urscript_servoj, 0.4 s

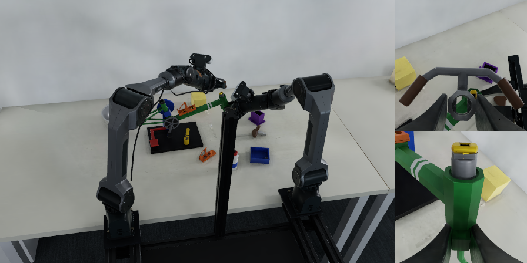R joints 7 101 -47 -73 -33 33, 406 -134 137, 61 58 -54, 77 -60 22, 16. L joints -41 106 -86 -15 22 8, 404 -61 251, 55 -57 -60, -63 -76 15, 26. Camera -688 184 1000, 74 -13 -66, -16 -99 2
servoj([0.1168, 1.7642, -0.8119, -1.2712, -0.5707, 0.5717]) # right
rq_move(215) # right
servoj([-0.7120, 1.8465, -1.5087, -0.2664, 0.3906, 0.1378]) # left
rq_move(189) # left

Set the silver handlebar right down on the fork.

rq_move(255) # right
servoj([-0.7156, 1.8967, -1.5663, -0.3717, 0.4276, 0.1948]) # left
rq_move(255) # left
